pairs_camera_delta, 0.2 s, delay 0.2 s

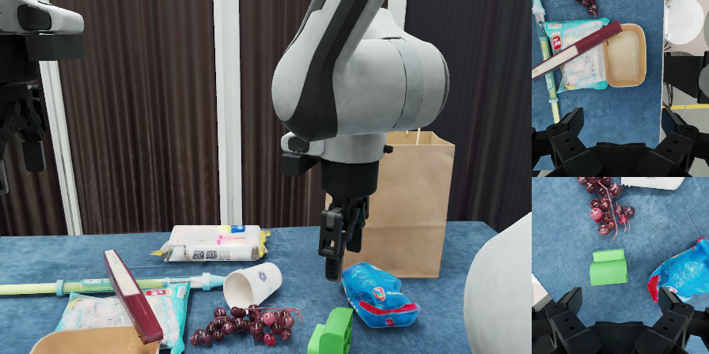R 110 118 644, 1 95 32, 45 -29 84, 85. L -287 -1 529, 1 96 28, 4 28 -96, 85. Camera 462, 0 -95 -32

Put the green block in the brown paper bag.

R: position x=-6 y=+27 z=-3 rotation rx=+0.0 ry=-3.4 rz=-1.0 grip=+1
